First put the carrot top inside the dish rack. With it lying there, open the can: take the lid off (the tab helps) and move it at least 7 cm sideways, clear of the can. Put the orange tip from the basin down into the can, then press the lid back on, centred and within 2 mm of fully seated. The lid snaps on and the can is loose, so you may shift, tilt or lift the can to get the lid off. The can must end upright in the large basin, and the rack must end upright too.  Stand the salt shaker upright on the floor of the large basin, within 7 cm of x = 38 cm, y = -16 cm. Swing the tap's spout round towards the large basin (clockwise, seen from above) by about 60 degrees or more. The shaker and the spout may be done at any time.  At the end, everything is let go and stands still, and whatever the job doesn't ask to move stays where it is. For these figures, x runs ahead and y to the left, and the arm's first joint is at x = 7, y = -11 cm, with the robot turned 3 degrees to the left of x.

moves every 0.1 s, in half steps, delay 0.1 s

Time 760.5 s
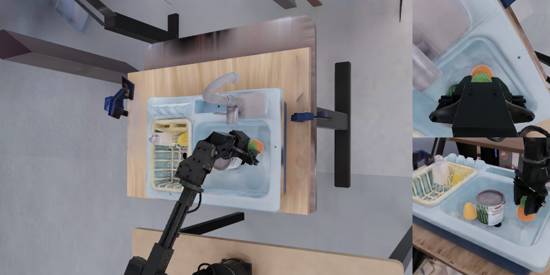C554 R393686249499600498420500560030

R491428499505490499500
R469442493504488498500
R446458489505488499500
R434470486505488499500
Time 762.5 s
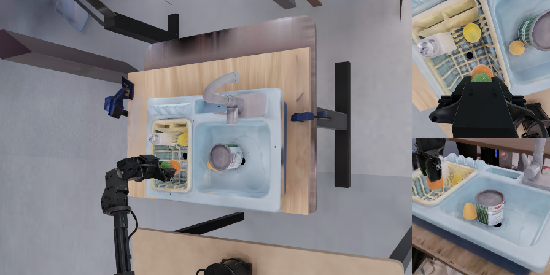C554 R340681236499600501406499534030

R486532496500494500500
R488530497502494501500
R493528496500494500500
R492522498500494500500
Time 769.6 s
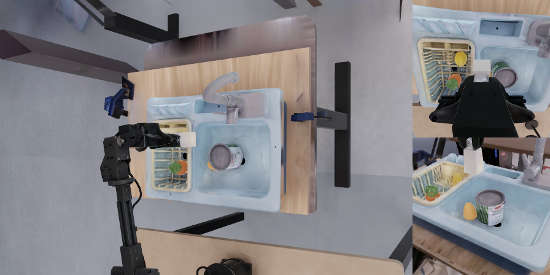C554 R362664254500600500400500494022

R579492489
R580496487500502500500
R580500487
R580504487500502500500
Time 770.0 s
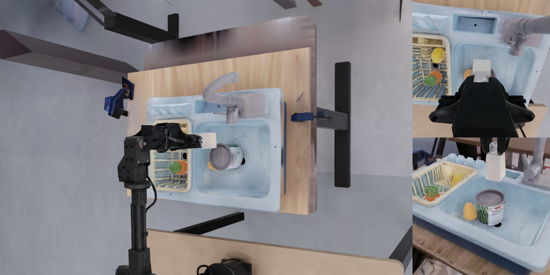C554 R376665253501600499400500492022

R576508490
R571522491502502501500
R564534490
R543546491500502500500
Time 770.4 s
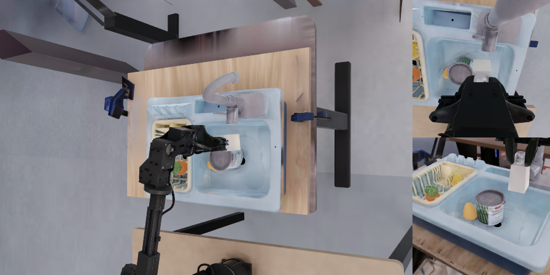C554 R390668252501600501401501490022

R522552495
R511546493497498501500
R504536493
R503532495
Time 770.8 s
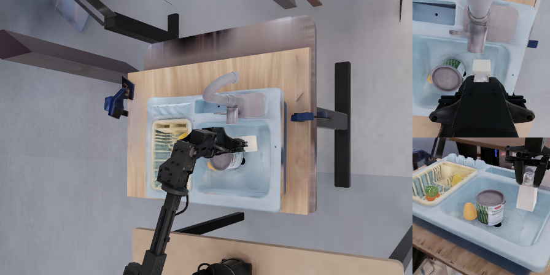C554 R393677251501600501401501489022

R502530497
R502524497
R502516497
R500512496
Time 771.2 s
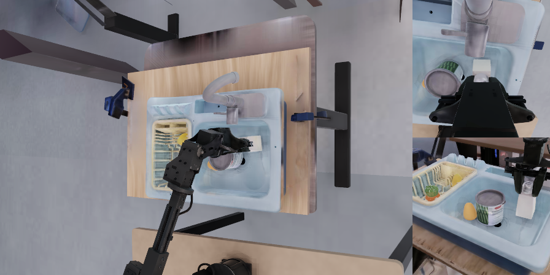C554 R393681251501600501401501489022

R499514497499500502500
R502516497
R500518496
R502514497
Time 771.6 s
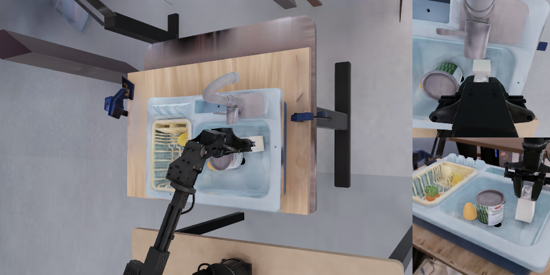C554 R393684251501600501401501488022

R502508497
R502502497
hold
R502502497
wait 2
R501500498499500502521
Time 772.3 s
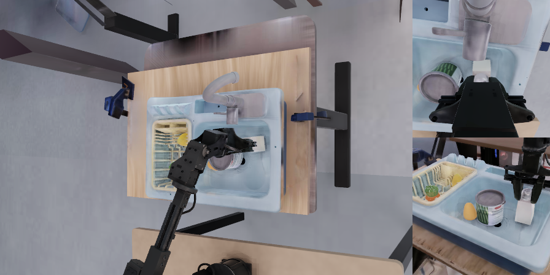C554 R393685251501600501401501488022

R501500498499500502521
R499474497500500500513
R498452496
R485434493500504500500
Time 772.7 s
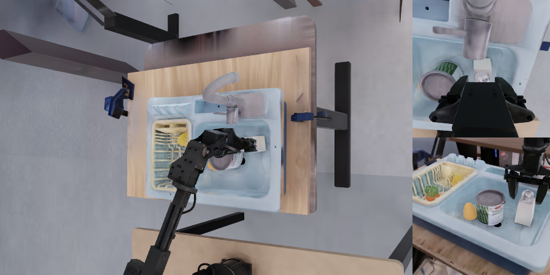C554 R393682251500600499401500488042

R473428491502508501500
R453452486503508499500
R436482482503506499500
R431510479500504500500
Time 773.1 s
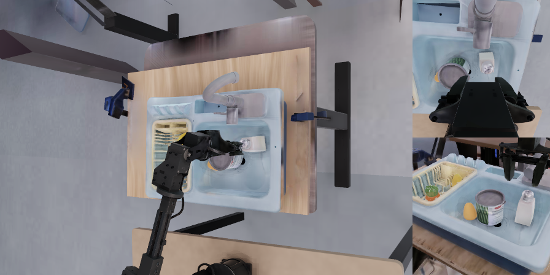C554 R386674249500600499400500495042

R436524482501504498500
R461514488
R467510489
R467514489503504499500
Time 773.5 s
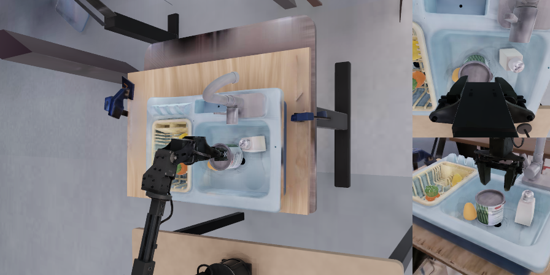C554 R377679246500600499400500498042

R467516489
R473510491
R479508492503502499500
R484506492503504499500
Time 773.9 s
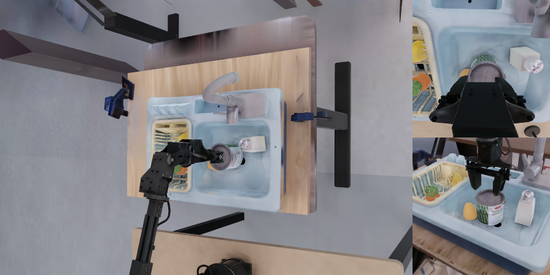C554 R372683245500600499400500499042

R488506493
R487504495
R487504495500504500500
R487504495
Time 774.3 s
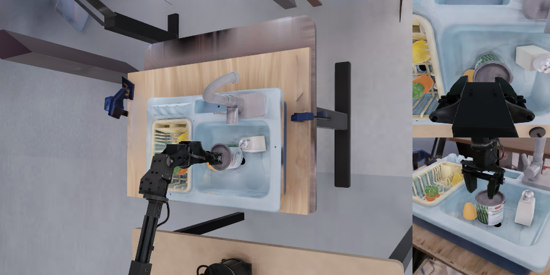C554 R370685244500600499400500501042

R489504496
R493500496
R497498498
R498496496
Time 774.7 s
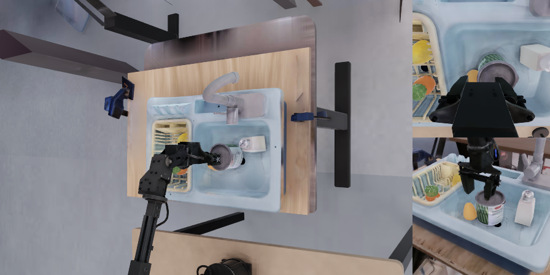C554 R368686244500600499400500501042

R498494499
R498496499
R499496497
R498496496
R498496496
R499496497
R499496497
R498496499
R498496499
R498496499
R498500499503502499490
R497504501503502499490
R497510498502502501481
R497512498500502500481
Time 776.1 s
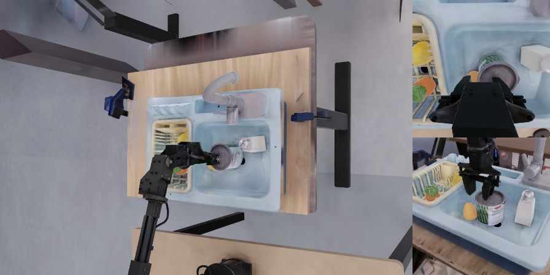C554 R368687244500600501400500501026

R499508497500502500483
R498504496500500500487
R498502496498500499489
R499504495498502499494
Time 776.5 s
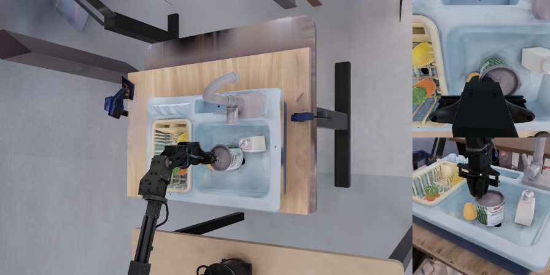C554 R368687245500600502400500501007

R500502496498502499495
R500502496497502501495
R511488490
R522472487
R534470471
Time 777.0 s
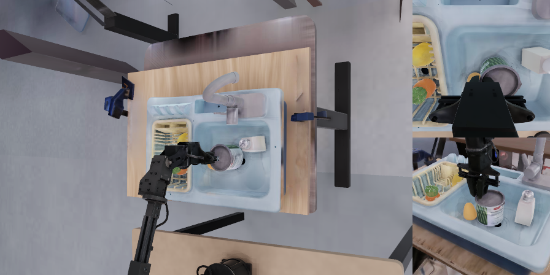C554 R368687244500600499400500501007

R551474458
R555480451
R556490450
R535494469
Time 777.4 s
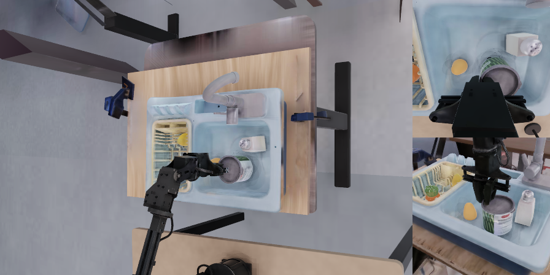C554 R378684236500600499400500499007

R520502482
R516514481
R509508485500500500495
R505494487497502501495
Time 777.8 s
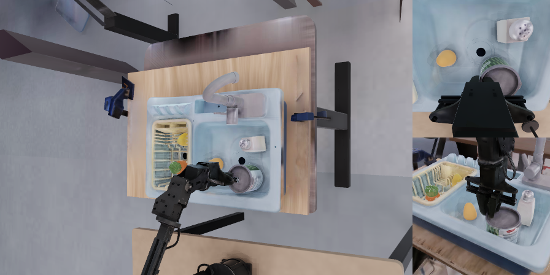C554 R382686233500600498400500501007

R502490489496502500495
R500490488494500499495
R500490488488500500495
R498490487486500501495
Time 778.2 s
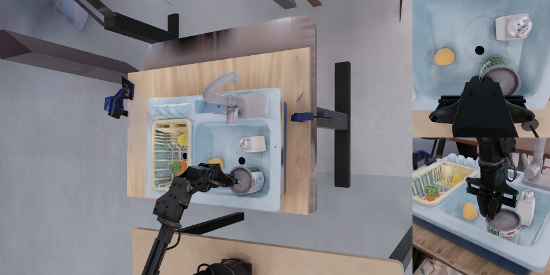C554 R382685232500600497400500501007

R498492487484502500495
R497494486483500501495
R498496487481500500495
R501494487481502500495
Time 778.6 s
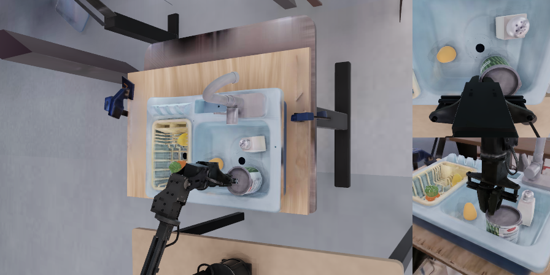C554 R382683232499600491400499501007

R499494486481502500495
R500496488482502499495
R500492493487502499495
R499490497494502499495
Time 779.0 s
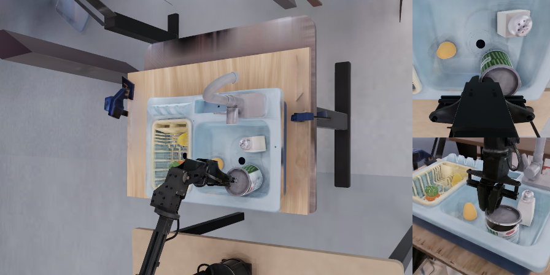C554 R381682231499598482400499500007

R501492503498502499495
R500492507503502499495
R501480505514502499495
R502468504529502499495
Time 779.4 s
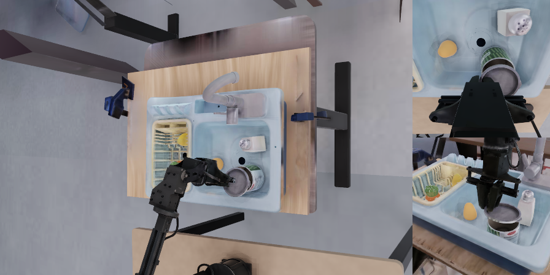C554 R381681232499599483400499501007

R502474501522502499495
R500484496507502500495
R500496496
R499496497
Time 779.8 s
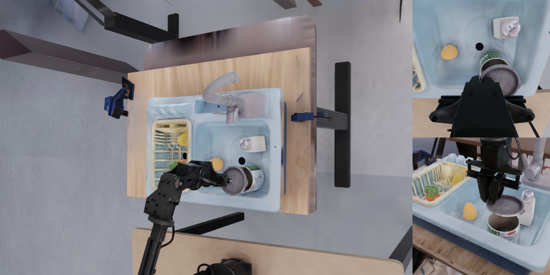C554 R382678233500600493400500501007

R500498496
R500498496
R499496497
R499496497
R500496496
R500498496
R499496497
R500496496
R500496496
R516496484503500499495
R533496476504500500495
R546498467507504500495
R552500464507504500495
R550504463504506500495
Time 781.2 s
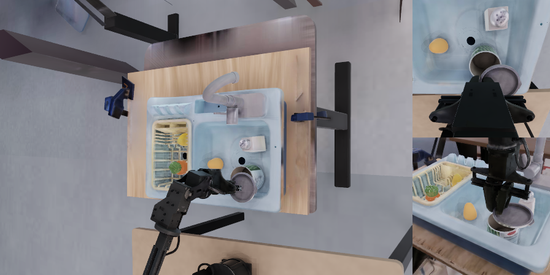C554 R389679227500600495400500499007

R546506467505506499495
R533504476505504499495
R526504480
R522506483
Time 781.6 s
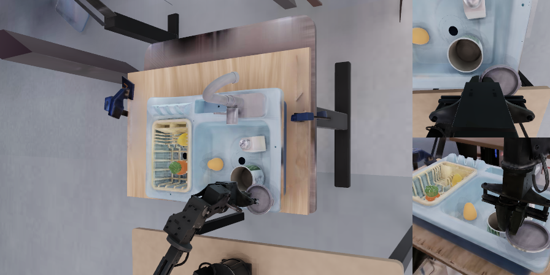C554 R397681223500600497400500500007

R518506485
R514504488504502500495
R511504490
R509506489
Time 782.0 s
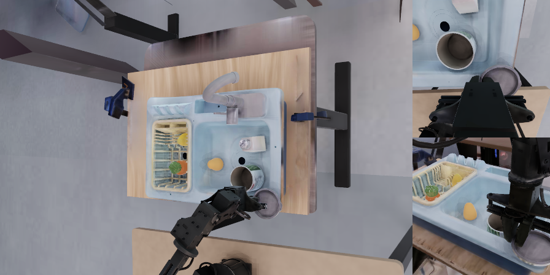C554 R400683221500600498400500501006

R504508493
R503510495503502499495
R503508495
R501502494
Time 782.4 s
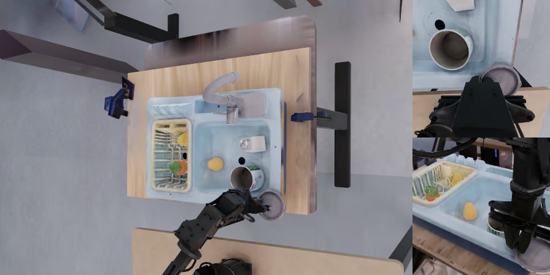C554 R401685220500600499400500501007

R500498496
hold
hold
hold
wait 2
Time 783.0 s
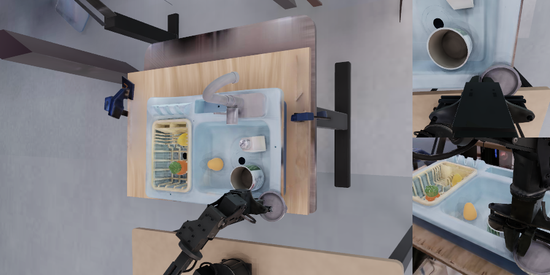C554 R401685220500600499400500501007

hold
hold
hold
hold
R499500502502500501537
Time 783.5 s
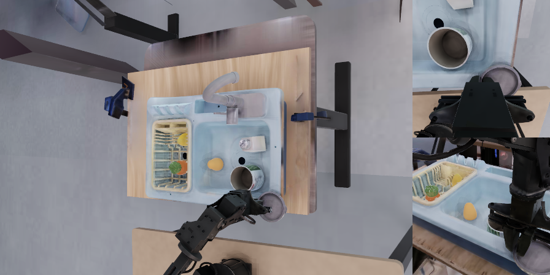C554 R401685219500600499400500502007

R500500500500500500537
R493480503501506498526
R486460508500514500507
R466462514498526499500
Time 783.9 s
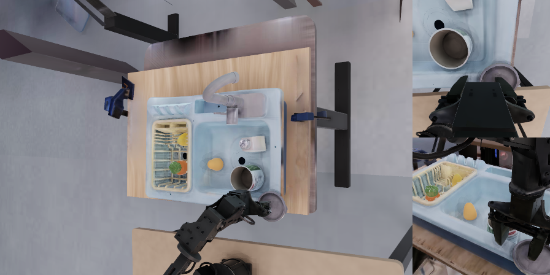C554 R400682219499600500400499508042

R451470527501532498500
R439486531498530499500
R436496534497532501500
R432502532497530501500
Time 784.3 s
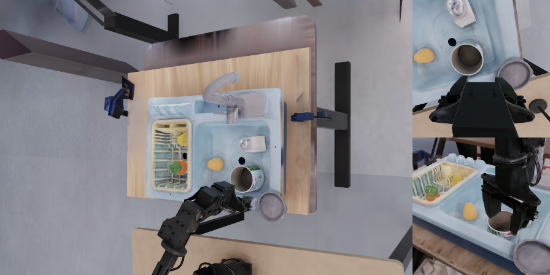C554 R390678225500600502407499537042

R435508531497530501500
R440514529497530501500
R446518528496530500500
R451518527497532498500
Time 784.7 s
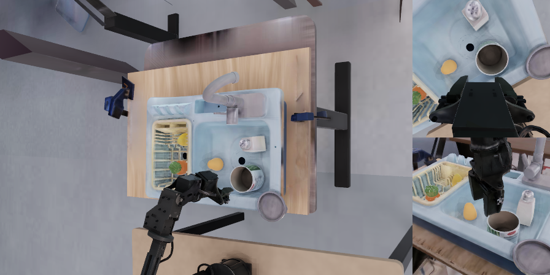C554 R378679230499600502420498561042

R455518524497532498500
R459520522498532499500
R464520521498532499500
R471522517498532499500
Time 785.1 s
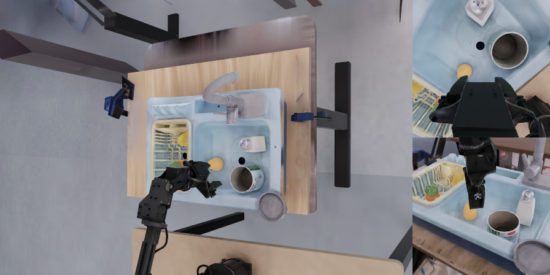C554 R371682234499600502440498580042

R472524516497534498500
R476524513497534498500
R478524513497534498500
R482524510498534499500
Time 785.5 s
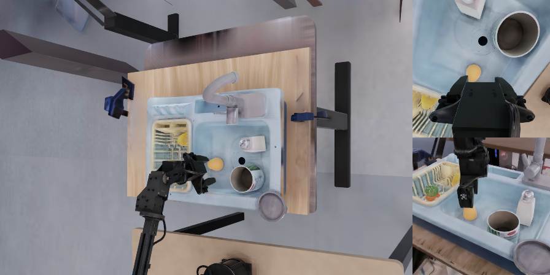C554 R366686237500600501465499594042

R486522508498530499500
R491518504497518498500
R493518503497518498500
R493518503498526499500
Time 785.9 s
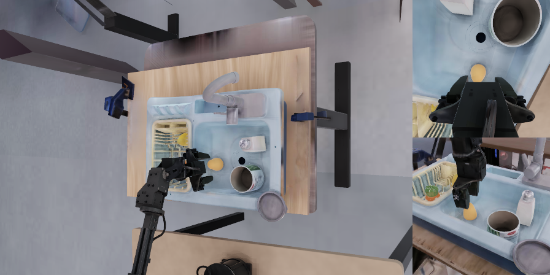C554 R364688238500600502483498599042

R496520502497522498500
R497520501497520498500
R496522500497522498500
R498518499497514498500
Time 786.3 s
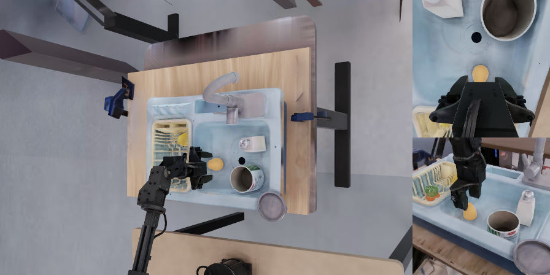C554 R364690239500600503501497600042

R498512499
R498508499
R498508499
R498508499
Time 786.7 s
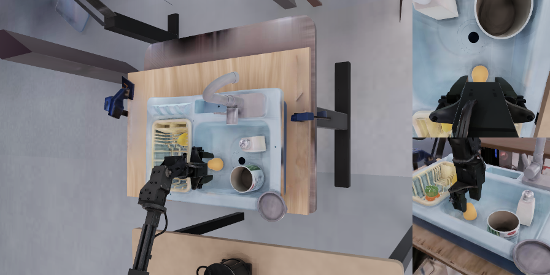C554 R363691239500600502503498600042

R500508500
R498508499
R498506499
R498508499
R500508500
R500508500
R498506499
R500506500
R500508500
R499520502497498498495
R499534506497498498495
R501534503495498497490
R500526500494498499490
R501516498497500498490
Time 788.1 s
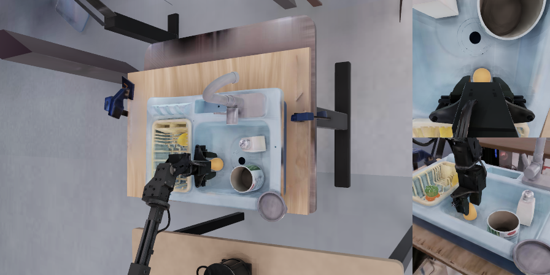C554 R363695240500600502503498600030

R501510498497500498490
R500508500498498499490
R500506500498500499490
R502482497497492498495
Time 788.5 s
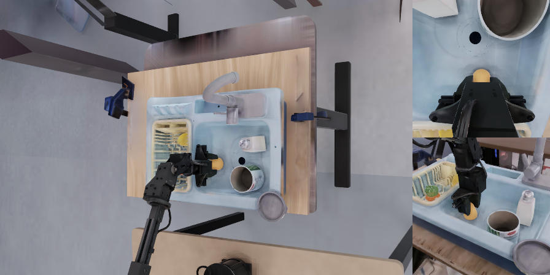C554 R363695240500600502503498600026

R504458498497486498495
R512442496497474498495
R518430497503464499505
R533436492503462499500
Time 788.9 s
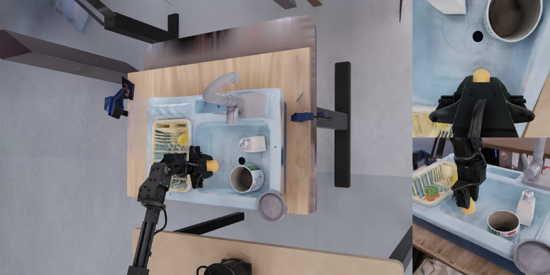C554 R364687239500600499482501598026

R548446489501464498500
R563464484501466498500
R567478482501468498500
R548490487498484499500
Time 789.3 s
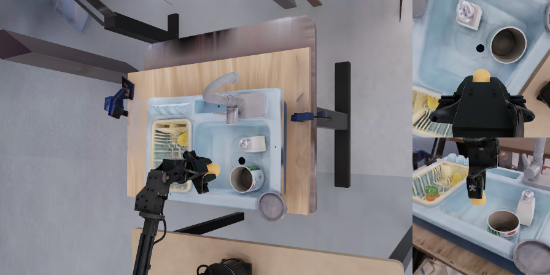C554 R375679237500600502454498589026

R538496488497488498500
R538498488498482499500
R536502487498484499500
R531500488498488499500
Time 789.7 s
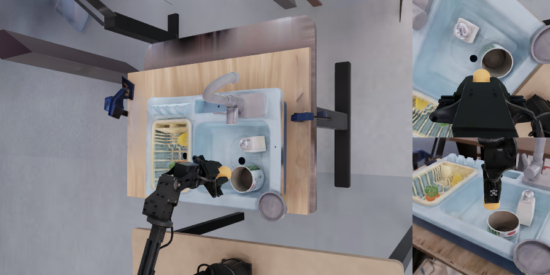C554 R382678235500600502444499583026

R519500492498494499500
R516506493498492499500
R513508494498488499500
R515508495498488499500
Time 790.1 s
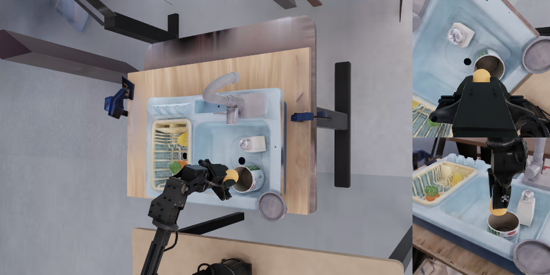C554 R385679233500600501438500578026

R515508495498488499500
R516508496500488500500
R512510496500488500500
R508508498
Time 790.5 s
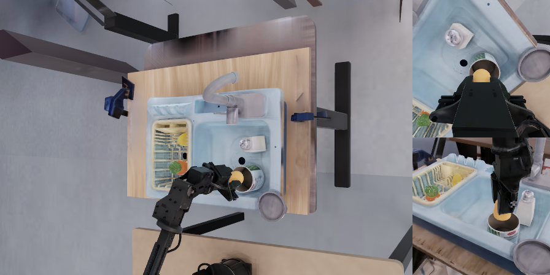C554 R388680233500600501430499572026

R503504499
hold
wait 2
R503518499
R504532498
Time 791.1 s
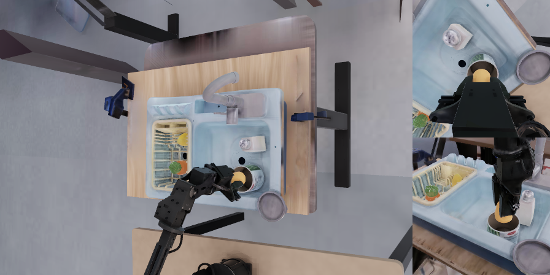C554 R388681233501600502430499572026

R502532497
R501528498
R501518498
R501514498
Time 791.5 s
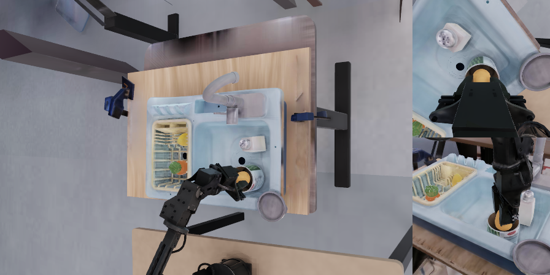C554 R388685232501600502430499572026

R500516500
R501520498
R503520499
R503518499
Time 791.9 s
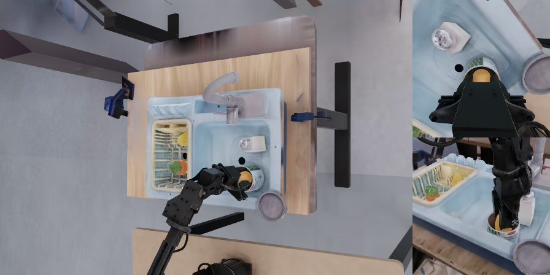C554 R388688232501600503430499572026

R501516498
R499512497
R498508499
R500506500
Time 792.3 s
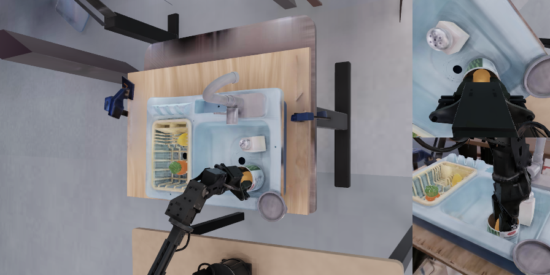C554 R389690232501600502430499572026

R500504500
R500504500
R500504500
R502504501
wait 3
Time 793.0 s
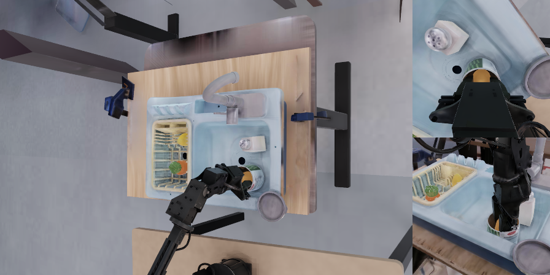C554 R389690232501600501430499572026

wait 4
R500500500498502499514
R499498502500500500505
R498476499
R499454497
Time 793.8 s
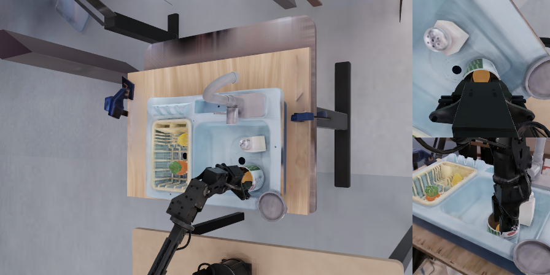C554 R389690232500600501430500572030

R511452486500486500500
R522458476501468498500
R528472468503468499500
R528482468503468499500
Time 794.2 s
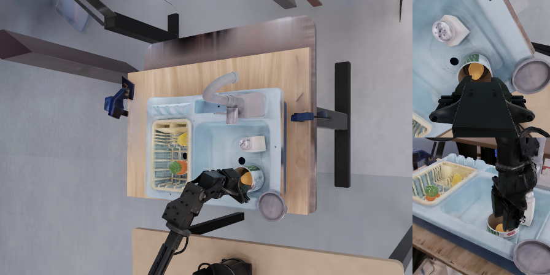C554 R392683229500600500417500556030

R526488469503468499500
R522498467500468500500
R513498478500484500500
R512496484501484498500
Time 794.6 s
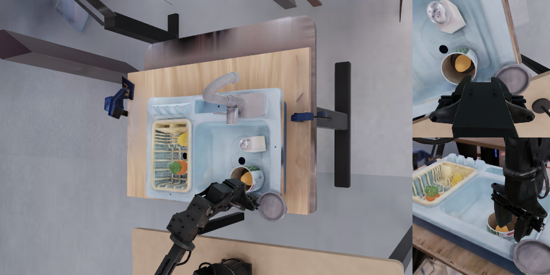C554 R397683224500600500407500537030

R510496483501474498500
R509496485500482500500
R507496488503484499500
R508498486503480499500
